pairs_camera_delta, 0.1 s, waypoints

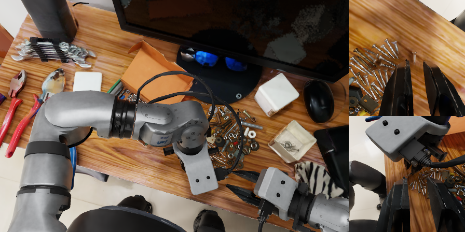R 109 117 550, -79 -22 58, 44 -86 27, 20. L 38 110 642, 8 59 81, -96 26 -9, 14. Camera 669, 0 -28 -96

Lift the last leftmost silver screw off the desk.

R: position x=+0 y=+0 z=+0 rotation rx=+0.0 ry=-0.1 rz=-0.1 grip=+2 | L: position x=+0 y=+3 z=+7 rotation rx=+0.2 ry=+0.0 rz=-0.8 grip=+1
